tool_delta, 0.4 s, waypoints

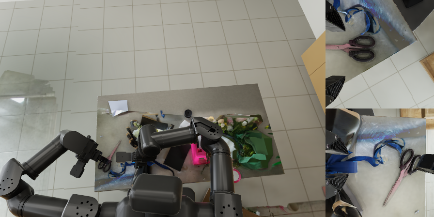R -146 1206 208, -28 96 7, -4 -8 100, 34. L -353 1214 222, 0 100 0, -90 0 43, 80. Camera 1324, 0 92 40, 100 0 0

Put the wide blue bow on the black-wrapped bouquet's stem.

R507492445500501499531 L500500500500500500499
